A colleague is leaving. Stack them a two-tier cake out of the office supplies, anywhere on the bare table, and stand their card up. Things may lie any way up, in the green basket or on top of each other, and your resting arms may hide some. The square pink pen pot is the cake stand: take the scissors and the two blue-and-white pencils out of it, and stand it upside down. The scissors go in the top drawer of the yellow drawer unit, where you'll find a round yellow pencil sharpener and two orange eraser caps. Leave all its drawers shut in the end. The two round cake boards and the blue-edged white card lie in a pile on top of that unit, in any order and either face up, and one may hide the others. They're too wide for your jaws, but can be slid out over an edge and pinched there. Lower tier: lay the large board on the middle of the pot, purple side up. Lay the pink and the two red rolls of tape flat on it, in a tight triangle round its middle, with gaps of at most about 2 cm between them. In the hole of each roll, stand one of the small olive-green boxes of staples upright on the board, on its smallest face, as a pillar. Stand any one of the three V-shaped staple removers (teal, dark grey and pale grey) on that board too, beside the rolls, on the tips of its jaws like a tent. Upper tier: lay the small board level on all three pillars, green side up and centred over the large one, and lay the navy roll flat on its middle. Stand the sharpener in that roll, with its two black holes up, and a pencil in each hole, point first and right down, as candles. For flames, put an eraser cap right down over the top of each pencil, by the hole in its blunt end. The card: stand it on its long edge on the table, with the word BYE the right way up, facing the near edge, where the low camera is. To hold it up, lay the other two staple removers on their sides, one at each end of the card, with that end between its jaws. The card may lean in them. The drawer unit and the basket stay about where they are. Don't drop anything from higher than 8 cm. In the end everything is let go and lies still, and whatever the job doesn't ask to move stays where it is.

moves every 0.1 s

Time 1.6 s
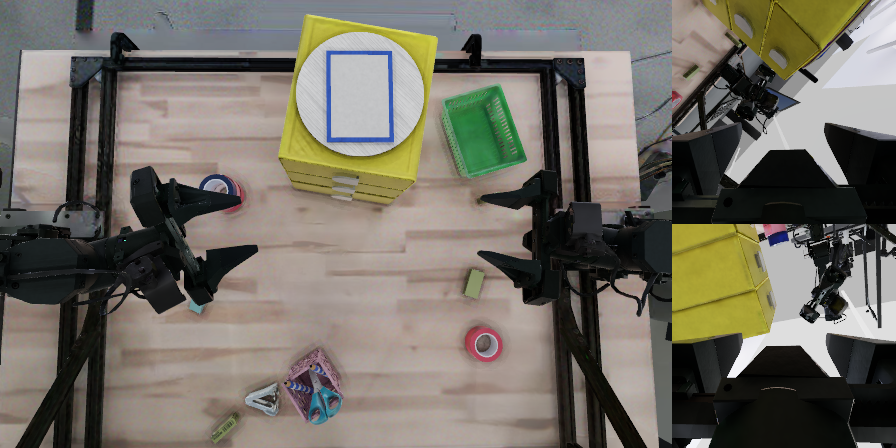C585 R553629261402500519482475405079 L476616259596510528489424564079

L537506513525499503500
L535509513524499503500
L532511514524499504500
L528513515523498504500
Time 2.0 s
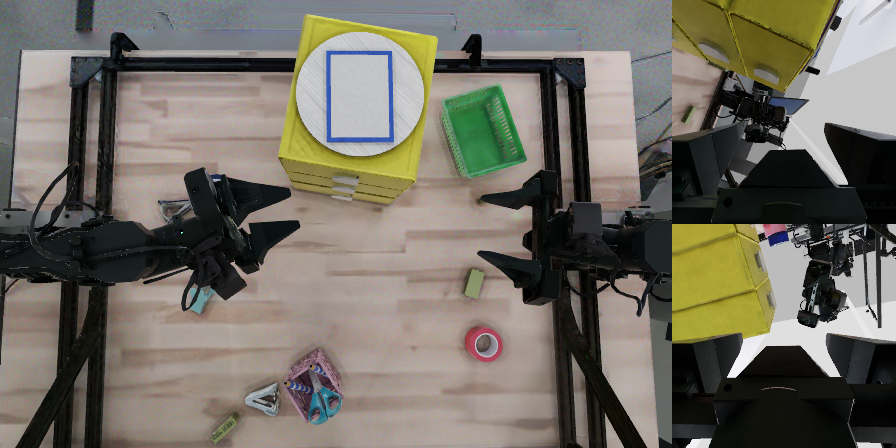C585 R553629261402500519482475405079 L490620265595506531494406535079

L525515515521498503500
L521516515519498503500
L518515513516499503500
L514514511514499503500
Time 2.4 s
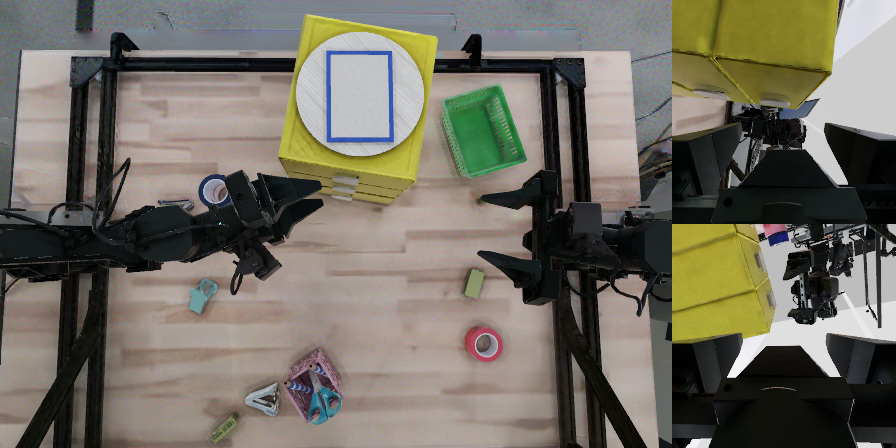C585 R553629261402500519482475405079 L497627271594503533499401511079

L511512510511499502500
L507508507508499501500
L504505504505499501500
L502502502
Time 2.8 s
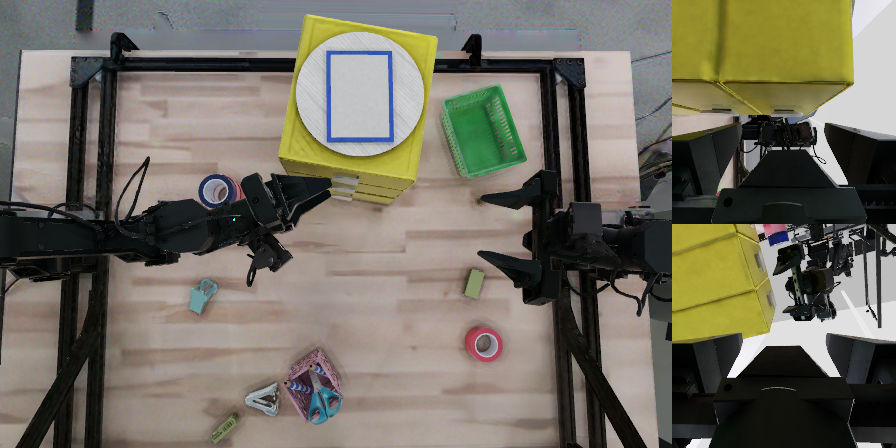C585 R553629261402500519482475405079 L500630273594501534501400501079

hold
hold
hold
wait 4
L502500501500500500476
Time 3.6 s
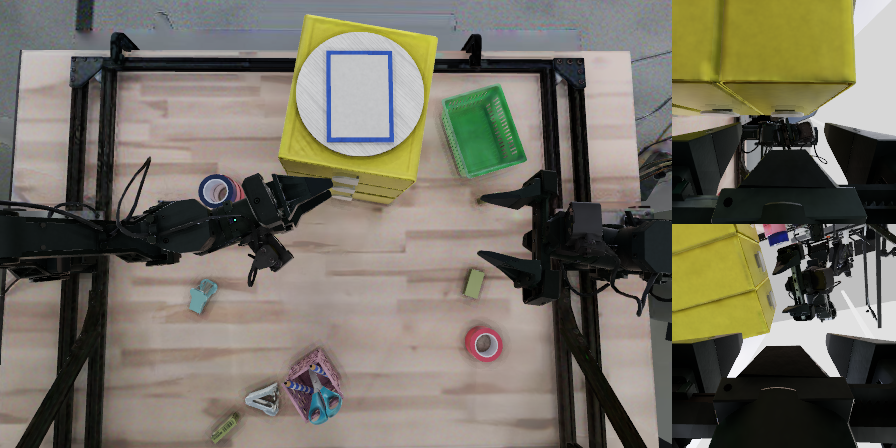C585 R553629261402500519482475405079 L500630273594501534501400501075

L504500502500500500476
L505499502500500499485
L505499501
L505500501
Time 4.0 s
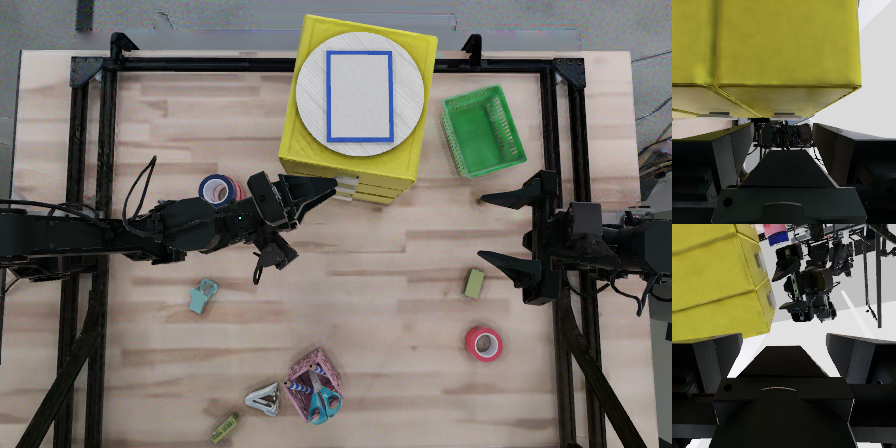C585 R553629261402500519482475405079 L502630274594501534500400500056

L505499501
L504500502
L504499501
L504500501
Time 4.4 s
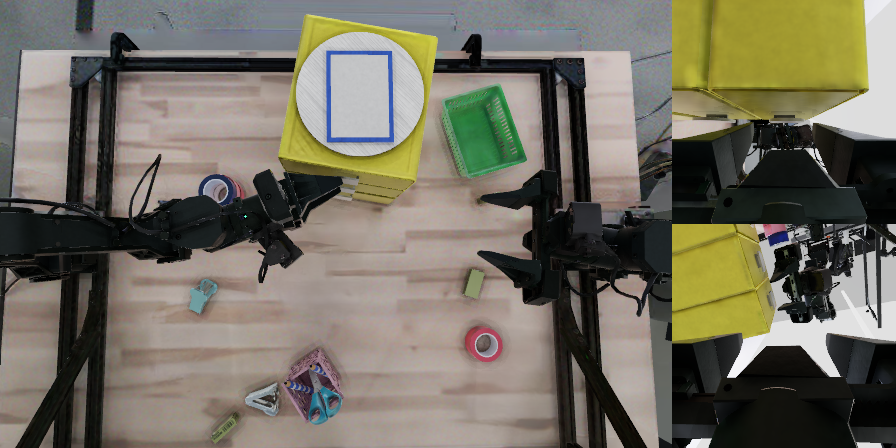C585 R553629261402500519482475405079 L504630274594501534500400500056

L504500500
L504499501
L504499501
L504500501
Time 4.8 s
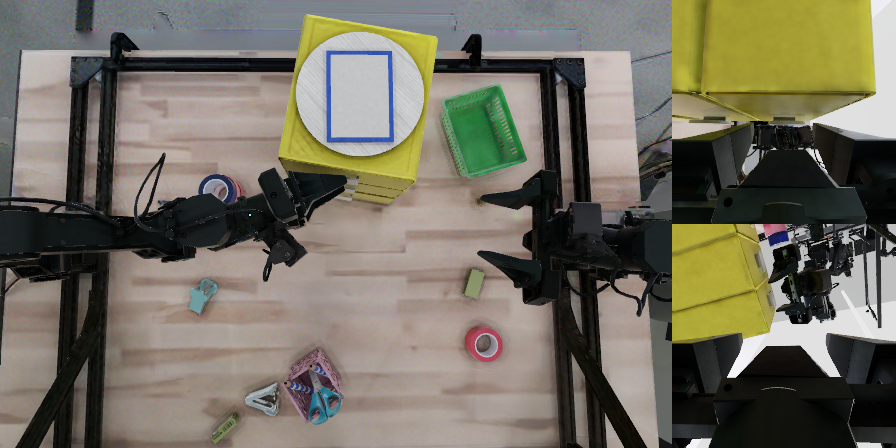C585 R553629261402500519482475405079 L505630275594501534500400500056

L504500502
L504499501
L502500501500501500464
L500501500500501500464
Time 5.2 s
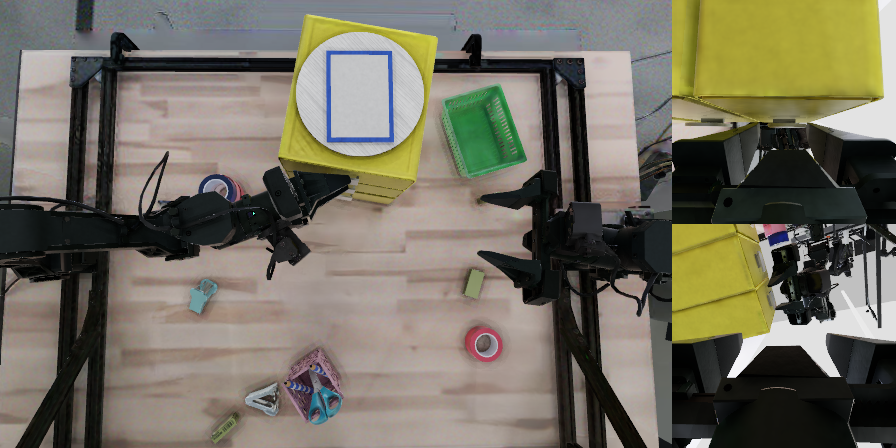C585 R553629261402500519482475405079 L506630275594500533500400500040

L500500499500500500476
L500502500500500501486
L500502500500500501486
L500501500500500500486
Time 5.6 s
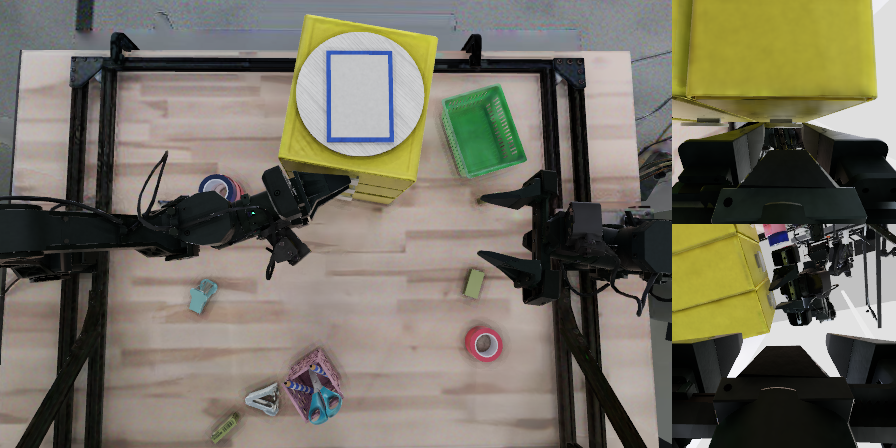C585 R553629261402500519482475405079 L506629275594500533499400500035

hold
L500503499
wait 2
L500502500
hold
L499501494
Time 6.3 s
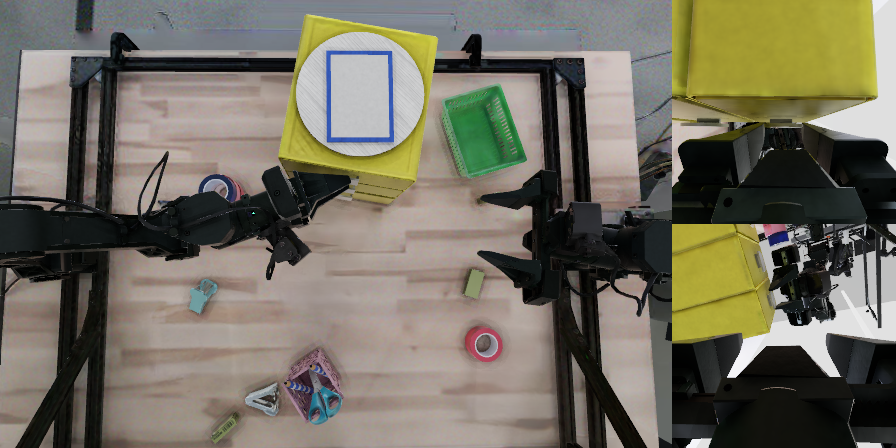C585 R553629261402500519482475405079 L506629275594499534499400500035

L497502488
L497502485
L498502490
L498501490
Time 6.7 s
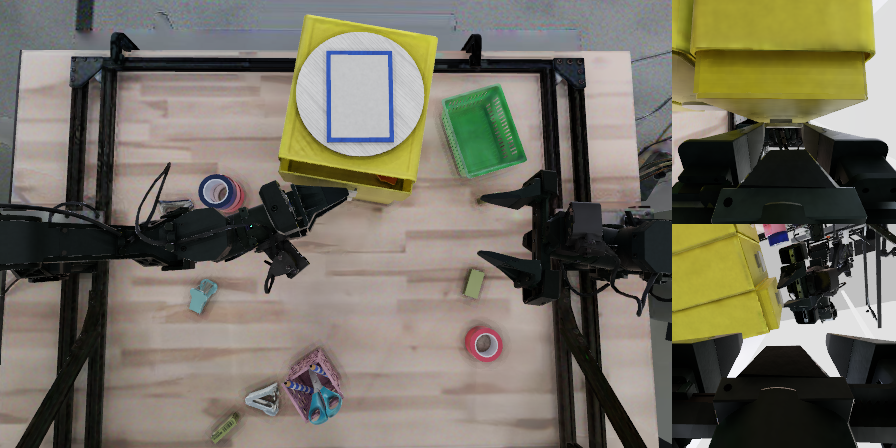C585 R553629261402500519482475405079 L506629271594499534499400500035

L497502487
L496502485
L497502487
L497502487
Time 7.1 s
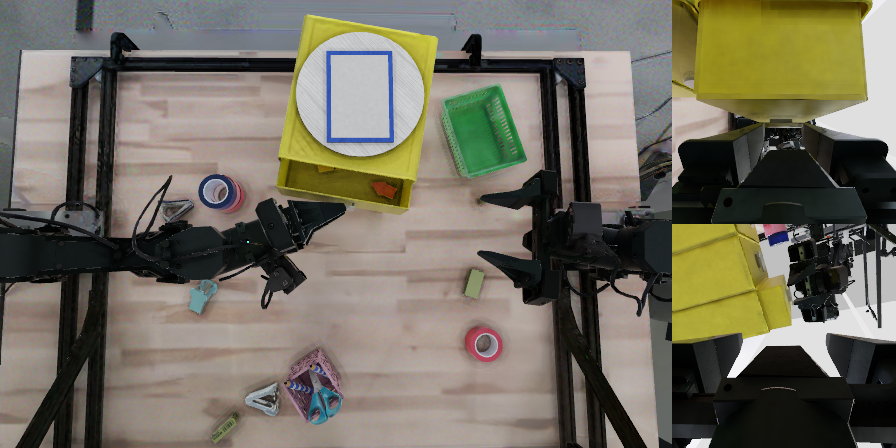C585 R553629261402500519482475405079 L505629265594499534499400500035

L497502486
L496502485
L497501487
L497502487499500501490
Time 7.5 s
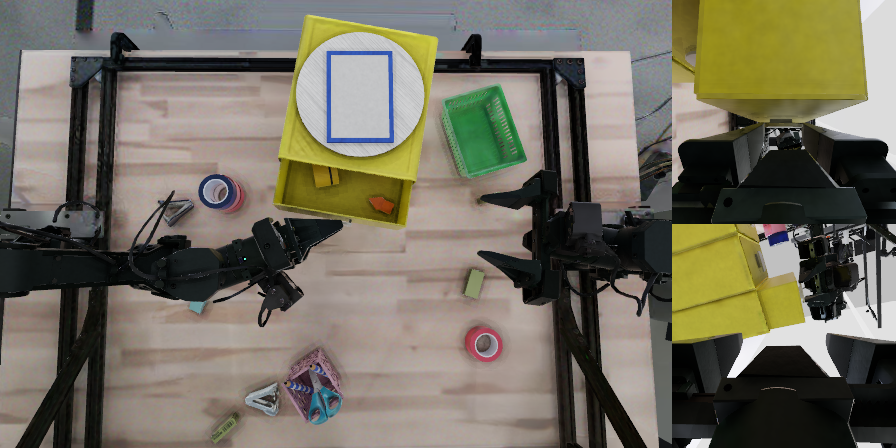C585 R553629261402500519482475405079 L504629259594499534499400500035

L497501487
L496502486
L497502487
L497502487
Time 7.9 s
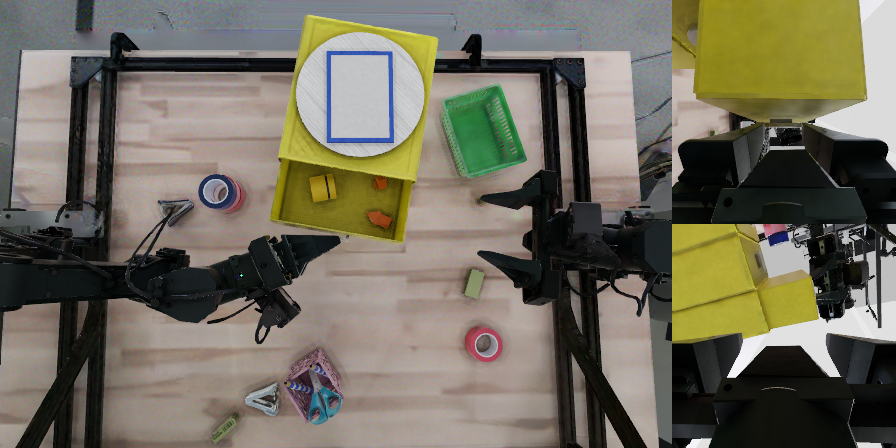C585 R553629261402500519482475405079 L503629254594499534499400500035

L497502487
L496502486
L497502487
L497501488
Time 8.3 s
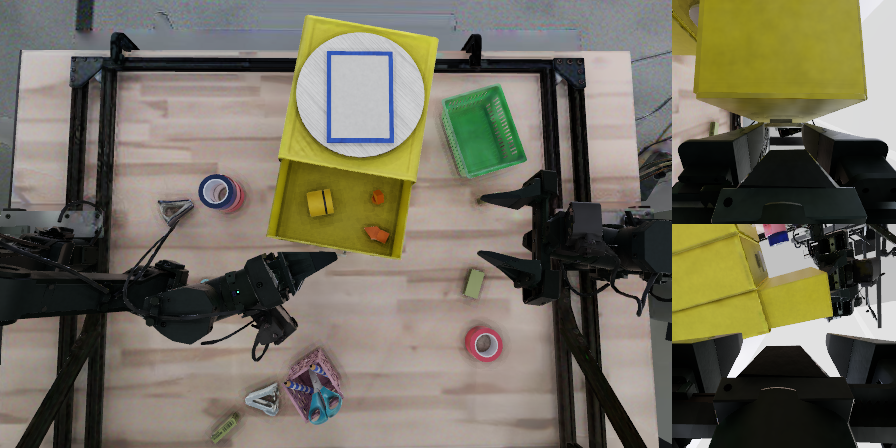C585 R553629261402500519482475405079 L502629249594499533499400500035

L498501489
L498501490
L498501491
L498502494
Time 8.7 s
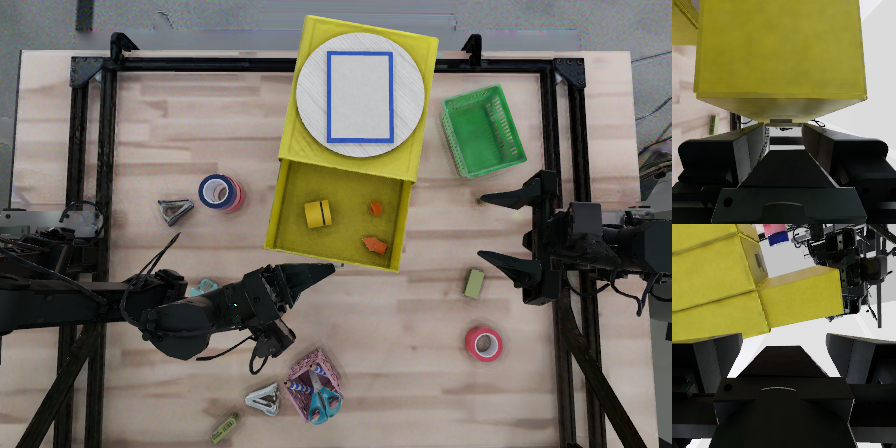C585 R553629261402500519482475405079 L501629245594499533499400500035

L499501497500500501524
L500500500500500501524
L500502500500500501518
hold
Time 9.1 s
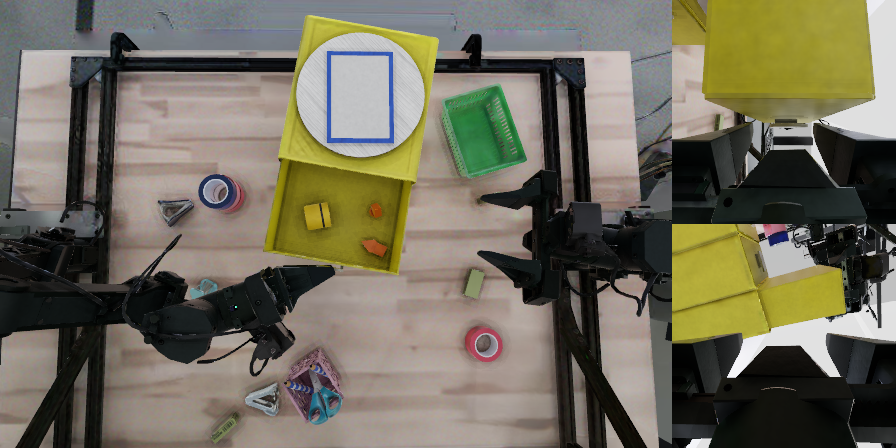C585 R553629261402500519482475405079 L501630244594501533501400500057

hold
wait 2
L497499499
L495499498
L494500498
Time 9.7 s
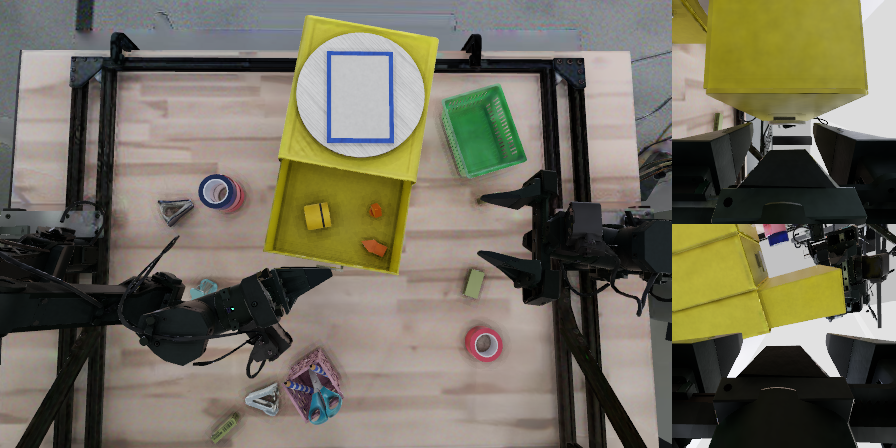C585 R553629261402500519482475405079 L500630244594501533501400500057

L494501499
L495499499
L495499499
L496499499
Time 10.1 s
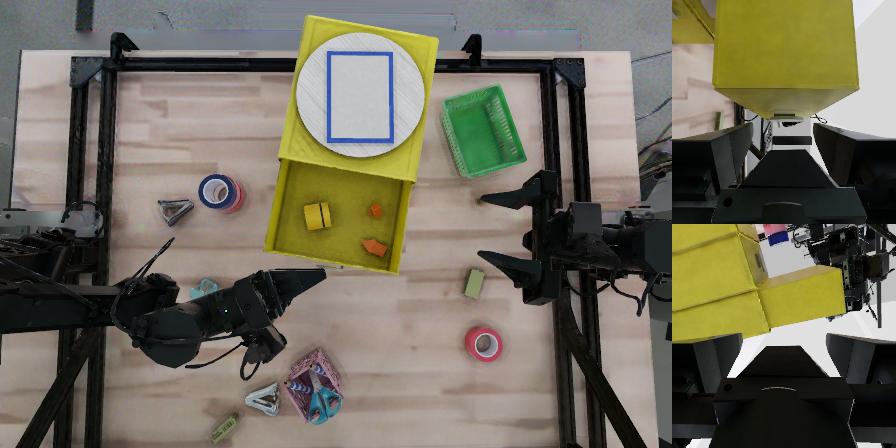C585 R553629261402500519482475405079 L498630243594501533501400500057

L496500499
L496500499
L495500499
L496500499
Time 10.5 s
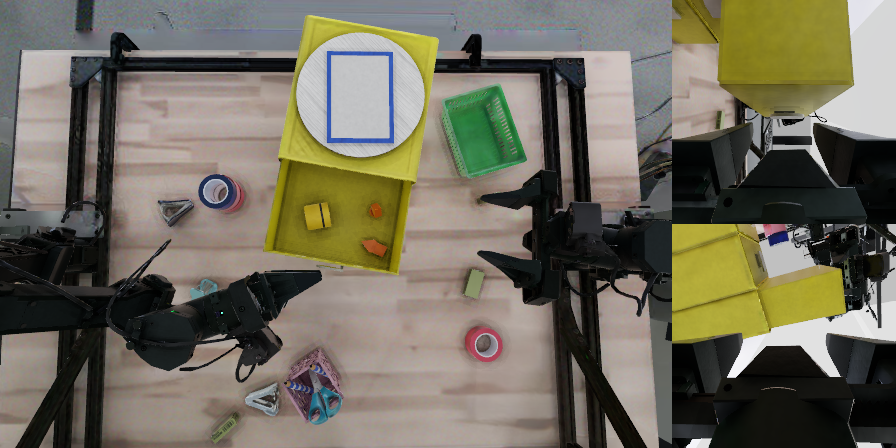C585 R553629261402500519482475405079 L496630242594501533501400500057

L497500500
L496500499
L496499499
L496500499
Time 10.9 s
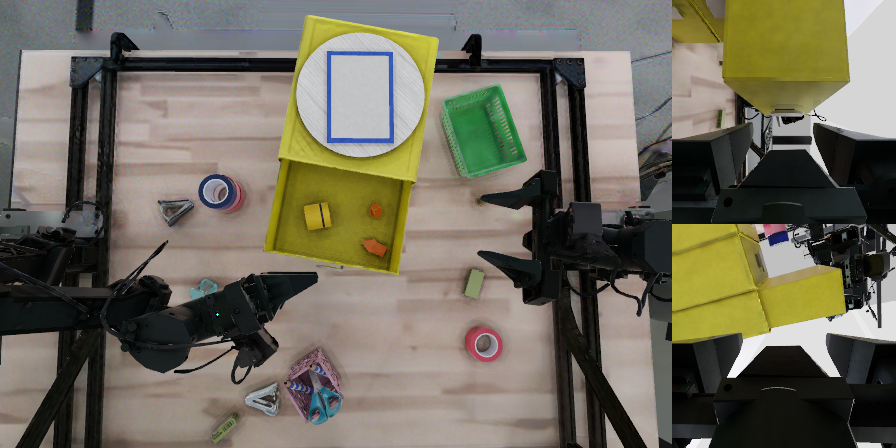C585 R553629261402500519482475405079 L495630242594501533501400500057

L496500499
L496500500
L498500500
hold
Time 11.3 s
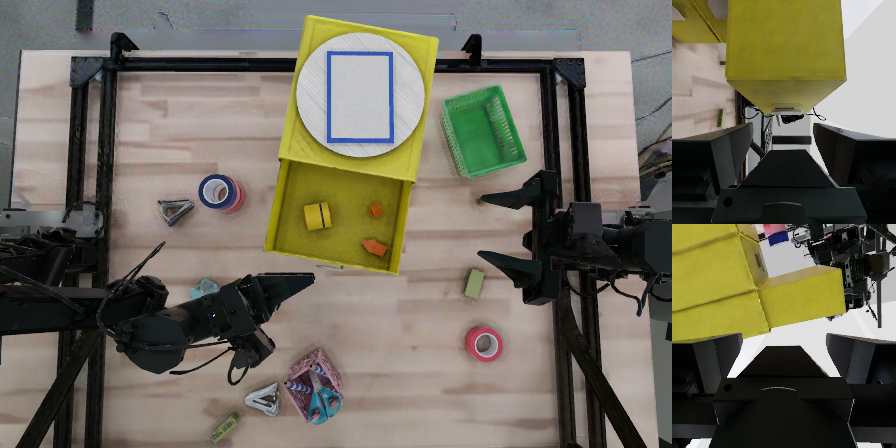C585 R553629261402500519482475405079 L494630242594501533501400500057

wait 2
L500499499501501500500
L502501496504503501500
L505503493508506503500
L507505489512509504500
L509507486516512504500
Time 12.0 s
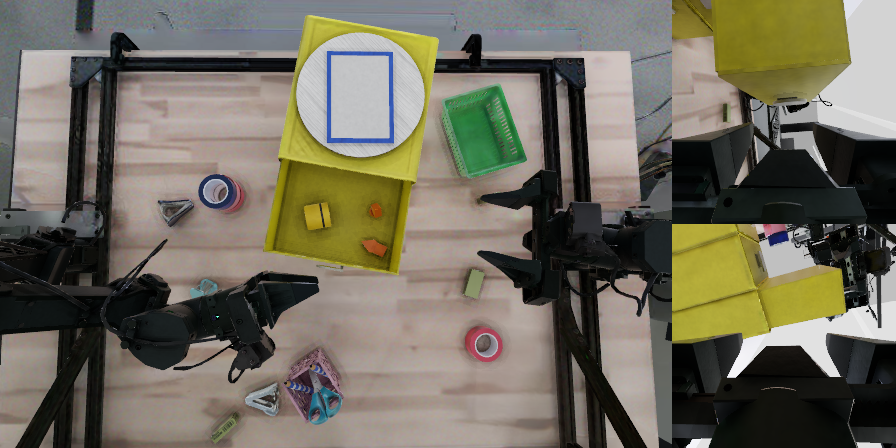C585 R553629261402500519482475405079 L495631239596501526504400491057

L509509483520514504500
L509509481523516503500
L508510478525518503500
L506512477527519501500
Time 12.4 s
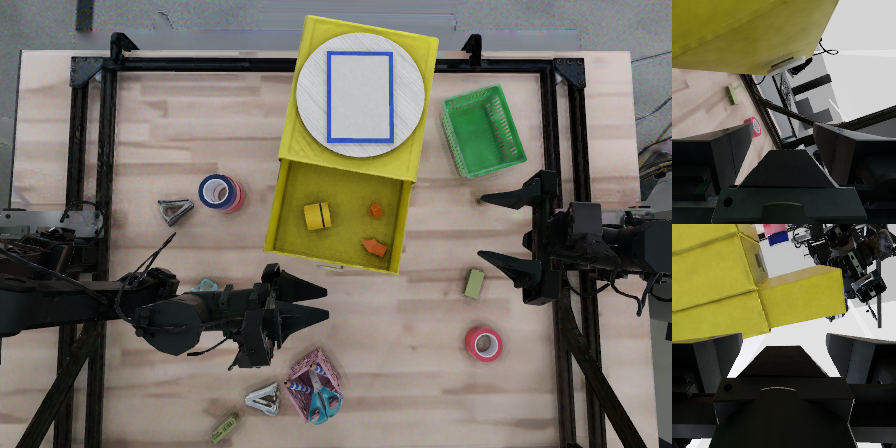C585 R553629261402500519482475405079 L499636231600503501503410457057

L503513475528521499500
L500512475528521497500
L498513475529521495500
L495513476528521493500
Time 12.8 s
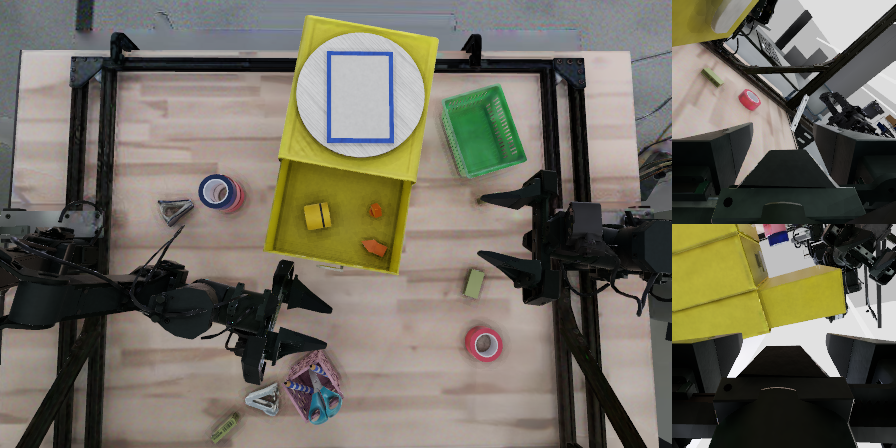C585 R553629261402500519482475405079 L499641221596504472482432429057

L492513477527521491500
L490512478525521490500
L488512480523520489500
L487510483520518488500
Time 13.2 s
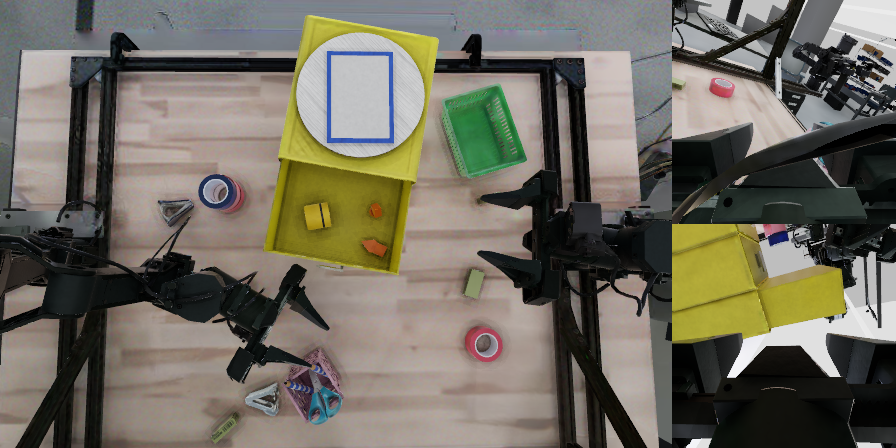C585 R553629261402500519482475405079 L495646213585505447453462420057

L487509486517516488500
L488508489514514490500
L489507492511511492500
L492505494508508493500
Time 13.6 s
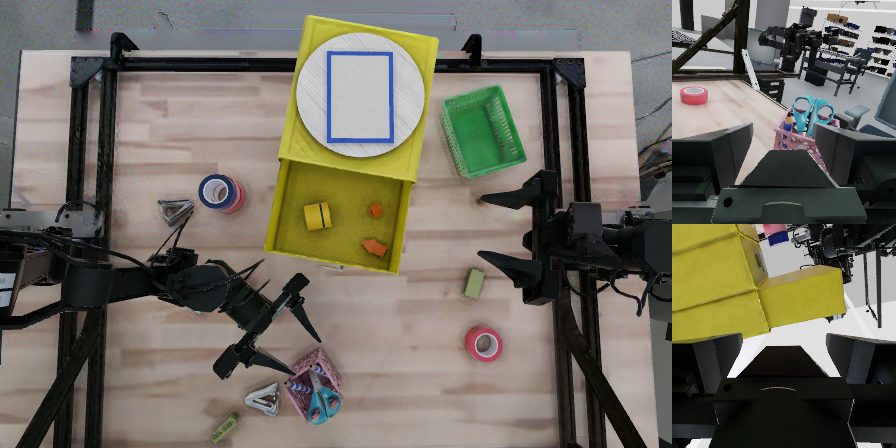C585 R553629261402500519482475405079 L491648209574506433435483426057

L495503496505505496500
L498500498502502498500
hold
hold
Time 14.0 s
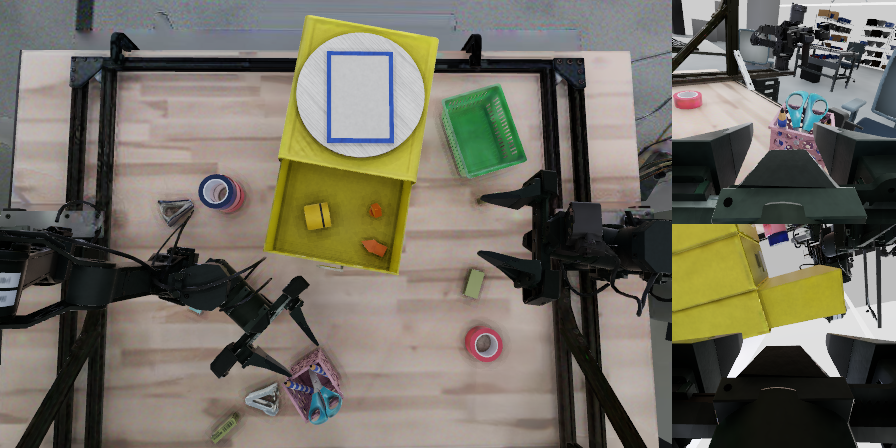C585 R553629261402500519482475405079 L490649208572506431432487428057

hold
hold
L504501496500500500471
L509500492500500499471
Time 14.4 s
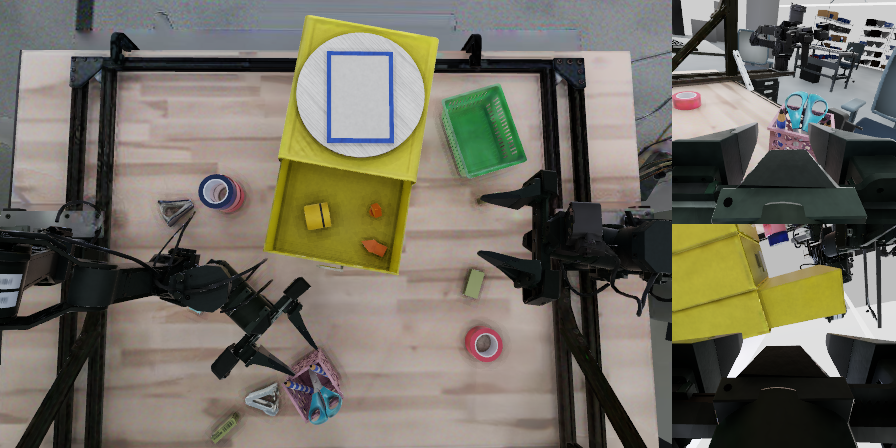C585 R553629261402500519482475405079 L491649207572505431432487428040

L508500493500500500481
L508500493
L510500491
L508500493
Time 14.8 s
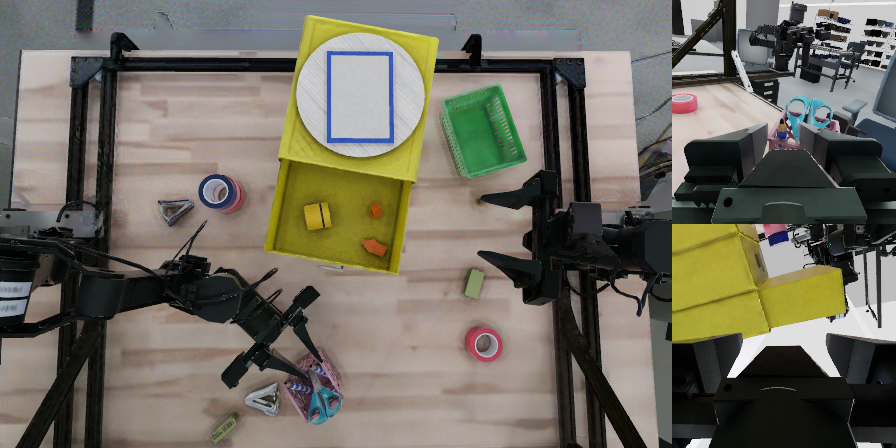C585 R553629261402500519482475405079 L494649204572506431432487428029

L503501497
hold
L500501500500500500471
L500500500500500500471
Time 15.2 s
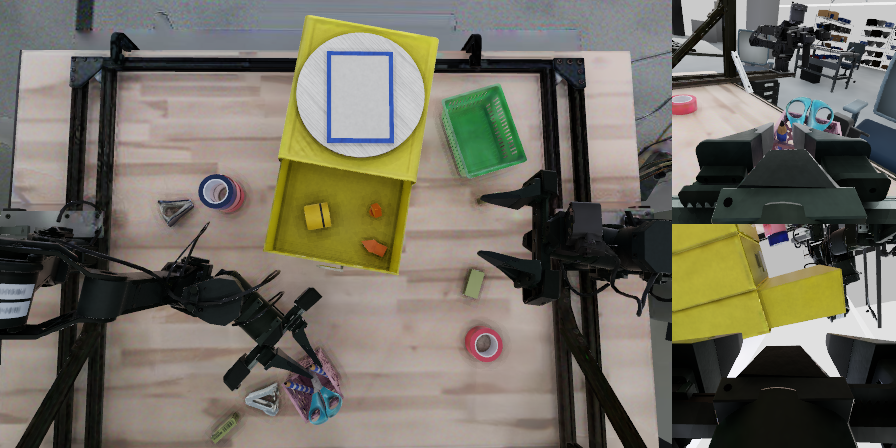C585 R553629261402500519482475405079 L495649204572505431432487428013

L500501500500500500483
L500501500500500500492
L500501500500500500492
L500500500500501500492
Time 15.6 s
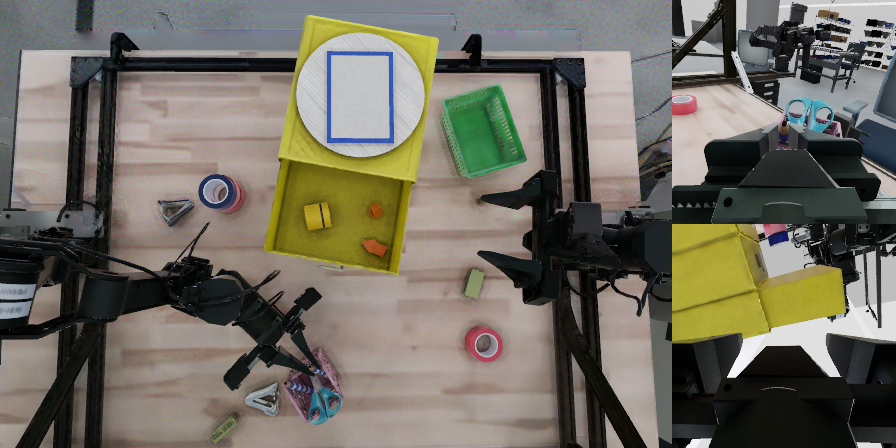C585 R553629261402500519482475405079 L495649204572505431432487428009

hold
hold
L498495503
L496489505
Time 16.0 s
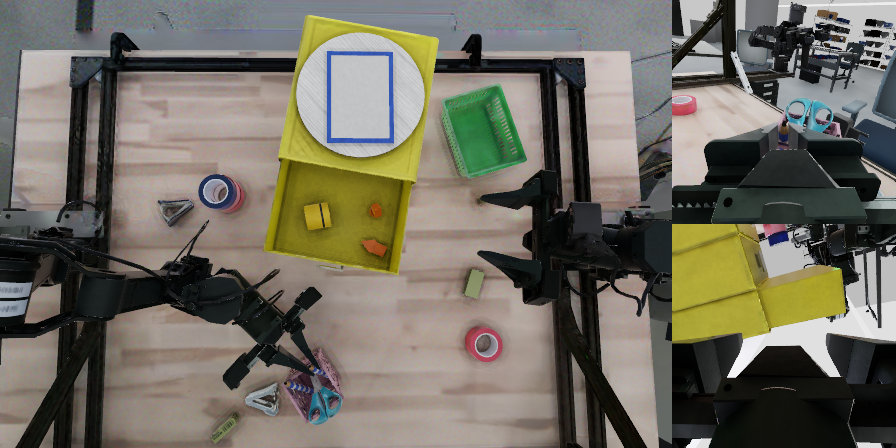C585 R553629261402500519482475405079 L494648205572505431432487428009

L495488506
L496488506
L498492504
L497492504
